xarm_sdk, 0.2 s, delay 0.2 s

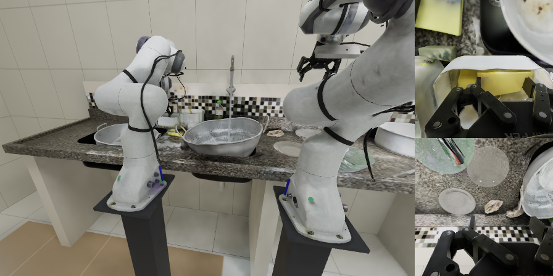R 345 -358 573, 46 1 -89, 0 100 1, 88. L 700 508 267, 2 -1 -100, -1 100 -1, 68. Camera -538 -53 628, 91 17 -37, 18 -98 0
right.set_servo_cartesian([344.7, -357.8, 573.3, 179.5, 27.1, 179.7])
right.set_gripper_position(850)
left.set_servo_cartesian([700.1, 507.7, 266.7, -179.6, 1.1, -179.6])
left.set_gripper_position(659)

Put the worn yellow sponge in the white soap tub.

left.set_servo_cartesian([704.5, 507.0, 261.5, -179.8, 1.8, -179.3])
left.set_gripper_position(654)
